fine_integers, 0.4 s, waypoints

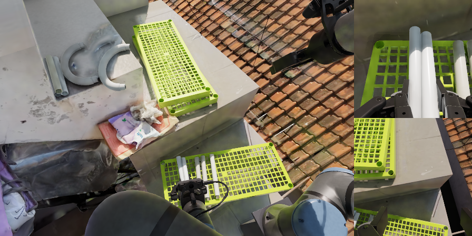R 375 -364 534, 48 1 -88, 0 -100 -1, 88. L 275 -35 118, 71 -11 -70, -17 -98 -1, 35. Camera 98 57 911, 51 -18 -84, -35 -94 -1
37547,-36441,53448,-30323,98,-7668,8756,27543,-3518,11846,28353,-2543,11943,3463

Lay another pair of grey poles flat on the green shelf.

37548,-36441,53451,-30323,97,-7669,8760,27645,-3503,10416,28351,-2553,11937,4
